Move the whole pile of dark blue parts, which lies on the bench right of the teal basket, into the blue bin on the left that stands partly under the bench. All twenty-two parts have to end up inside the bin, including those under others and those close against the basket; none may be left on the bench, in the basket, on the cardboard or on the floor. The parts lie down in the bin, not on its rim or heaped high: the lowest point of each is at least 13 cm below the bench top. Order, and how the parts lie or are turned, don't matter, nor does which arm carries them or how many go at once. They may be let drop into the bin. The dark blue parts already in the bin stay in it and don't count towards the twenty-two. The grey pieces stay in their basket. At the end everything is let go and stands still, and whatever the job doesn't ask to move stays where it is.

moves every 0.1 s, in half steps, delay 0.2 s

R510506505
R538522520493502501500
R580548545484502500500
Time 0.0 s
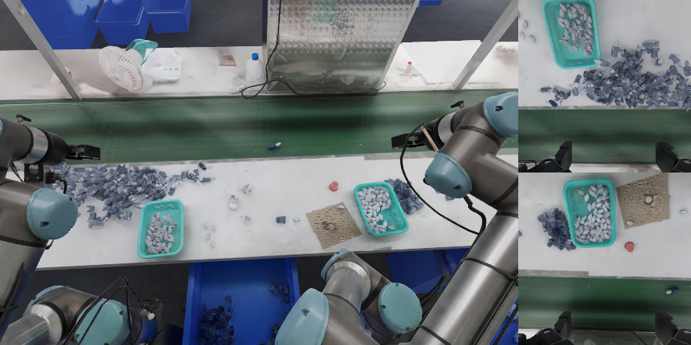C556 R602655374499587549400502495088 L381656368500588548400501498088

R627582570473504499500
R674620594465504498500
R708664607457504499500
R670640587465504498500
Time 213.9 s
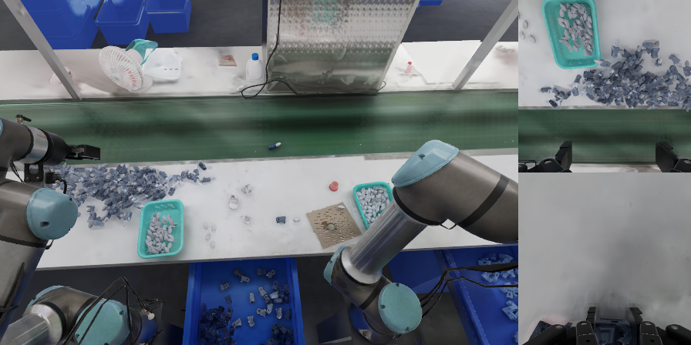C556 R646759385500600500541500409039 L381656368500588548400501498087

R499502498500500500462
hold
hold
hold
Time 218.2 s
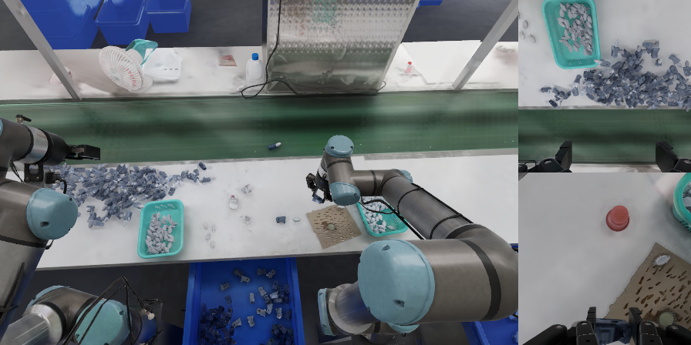C556 R550742375500600500581500441038 L381656368500588548400501498087

R322532326500458500490
R360526356500466500490
R362528334500464500490
R372530317500462500490
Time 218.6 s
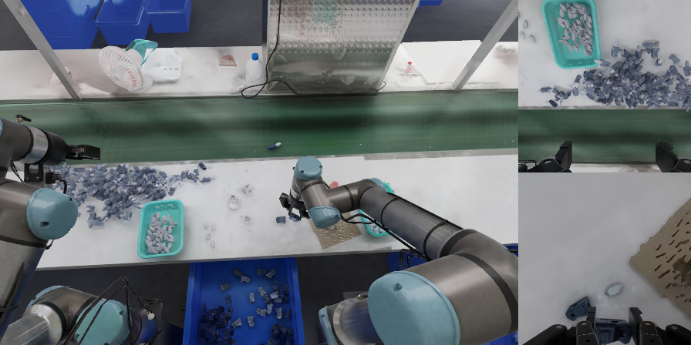C556 R527745357500600500589500455038 L381656368500588548400501498087

R381532300500460500490
R394532291500460500490
R415528300500462500490
R436524321500466500490
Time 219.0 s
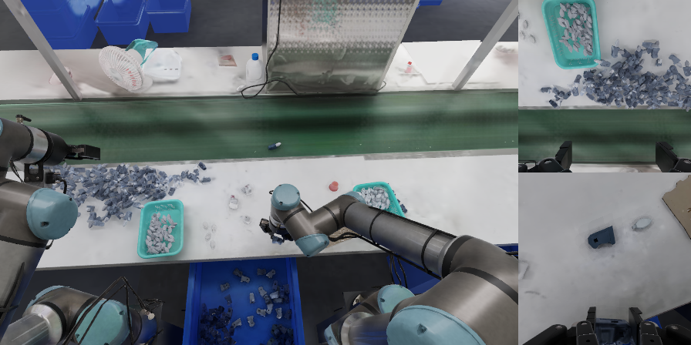C556 R512749336500600500595500470038 L381656368500588548400501498087

R456520354500472500490
R472516393500480500490
R485510432500488500490
R492506460500494500490
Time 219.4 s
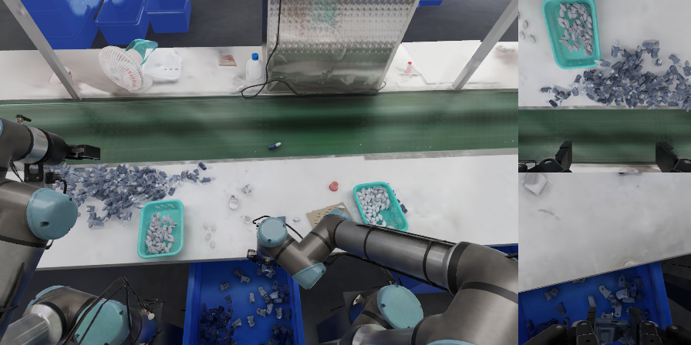C556 R504751315500600500599500483038 L381656368500588548400501498087

R498504479
R499502490
R500502494
R502502496
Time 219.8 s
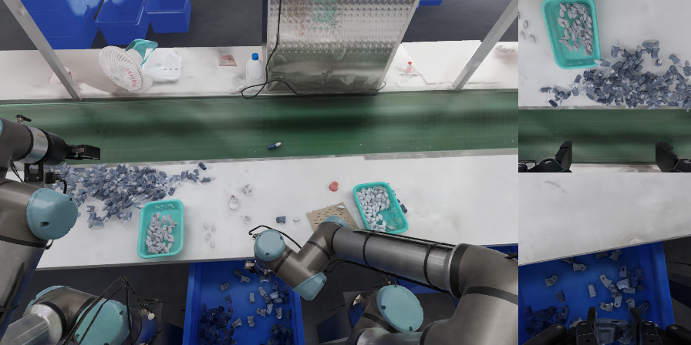C556 R503752311500600500599500485038 L381656368500588548400501498087

hold
hold
hold
hold
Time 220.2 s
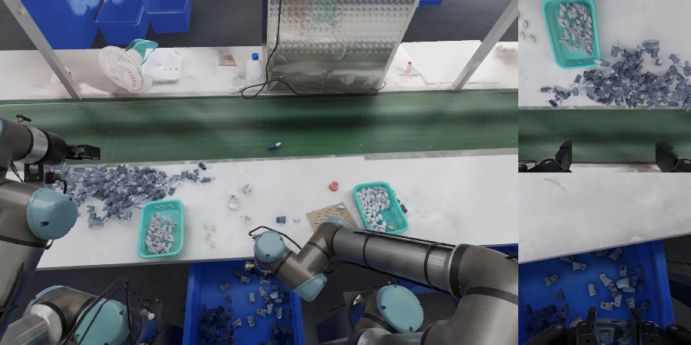C556 R503752310500600500599500485038 L381656368500588548400501498087

hold
R498494501500500500518
R498490501500500500518
R498490501500500500518
R498490501500500500518
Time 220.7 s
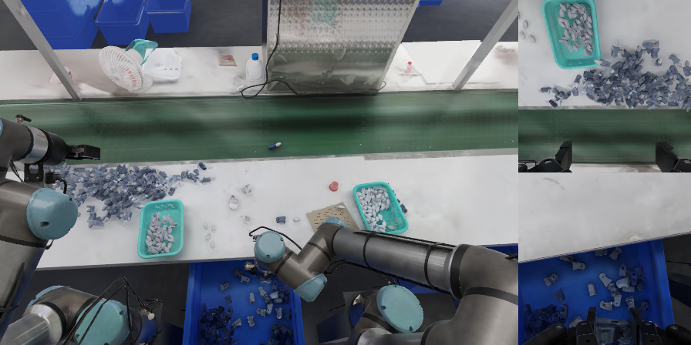C556 R504752310500600500599500485038 L381656368500588548400501498087

R498494501500500500513
R498496501
hold
hold
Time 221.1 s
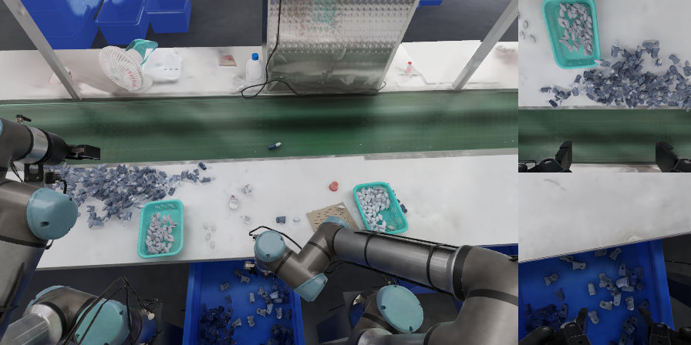C556 R504751310500600500599500485056 L381656368500588548400501498087

hold
R500498506500502500500
R501496520499510498500
R504494541499524498500
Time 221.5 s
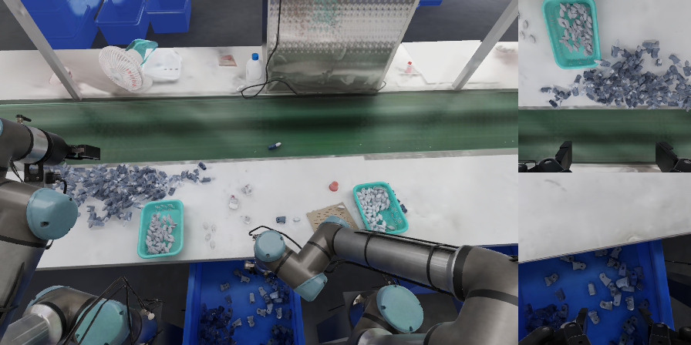C556 R503751310500600500599500485056 L381656368500588548400501498087

R507492570497540497500
R513490599497558497500
R520486629498574494500
R533482658496590493500
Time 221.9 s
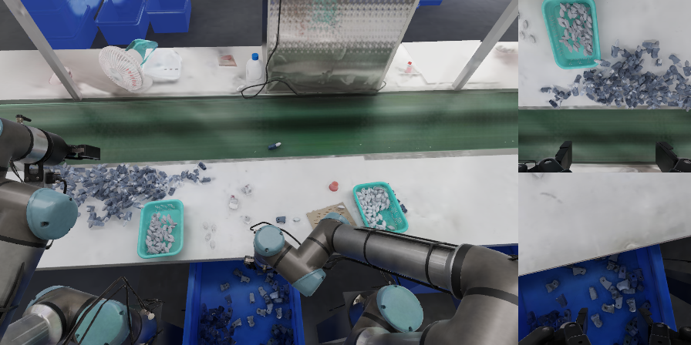C556 R504750316501600500597499475056 L381656368500588548400501498087

R550480683496604493500
R569478703495618491500
R592476721497630490500
R618474733495640488500
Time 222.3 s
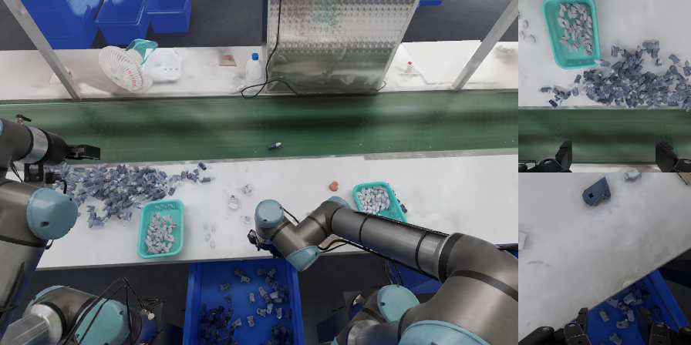C556 R507747335503600498580496440056 L381656368500588548400501498087

R600480680497610490500
R621480683497614490500
R645480684495620488500
R679478697495636488500
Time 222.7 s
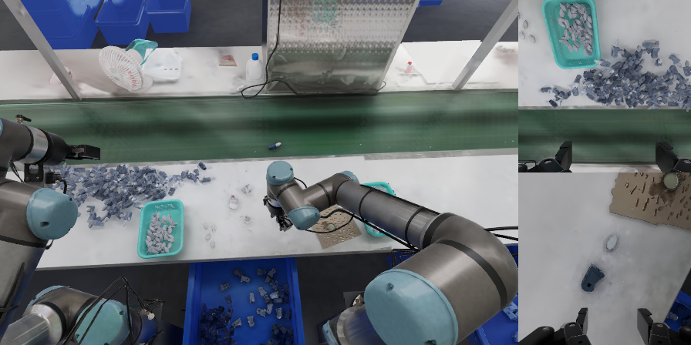C556 R519744360505600494539493408056 L381656368500588548400501498087

R650484656497610490500
R677484657495618488500
R701482652494624487500
R665488618495600491500
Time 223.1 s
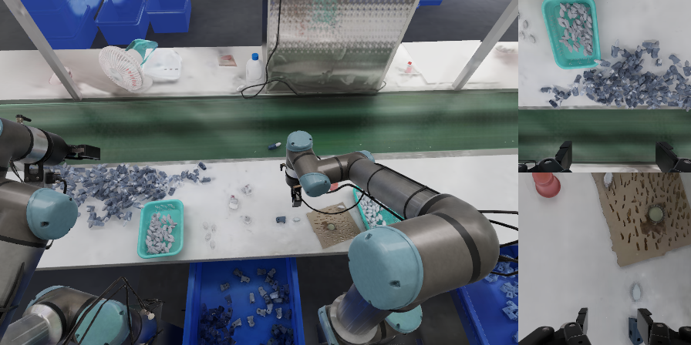C556 R537742382505599490490491401056 L381656368500588548400501498087

R694486619494610490500
R719486611493618488500
R751484608493628485500
R706488580493604488500
